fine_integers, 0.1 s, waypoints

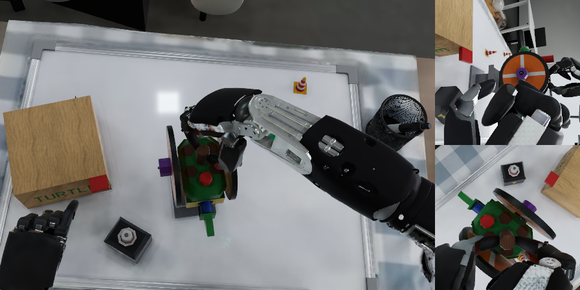R 398 66 227, -17 19 -97, 57 82 7, 17, tips 17 25 146, -1 66 139, -6 41 89, -15 37 86, -37 37 81. L 301 241 180, 79 -55 -26, 9 -31 95, 30, tips 42 19 135, 56 72 124, 45 47 85, 53 47 79, 68 35 63. Camera 133 65 881, 39 -3 -92, 12 -99 8
39807,6576,22662,-8535,-27882,-2032,1743,1673,2519,14587,-85,6569,13937,-605,4053,8860,-1537,3735,8630,-3683,3673,8112,30144,24080,17963,17753,7025,8091,2959,4183,1947,13537,5623,7166,12416,4456,4675,8461,5325,4691,7934,6767,3516,6255

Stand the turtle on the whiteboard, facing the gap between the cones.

40030,4485,22670,-8794,-27722,-2076,0,1675,2531,14584,-81,6550,13928,-605,4053,8860,-1537,3735,8630,-3683,3674,8112,30164,24040,17989,17723,7110,8067,3466,4158,2039,13520,5600,7102,12396,4456,4675,8461,5325,4691,7933,6767,3516,6255
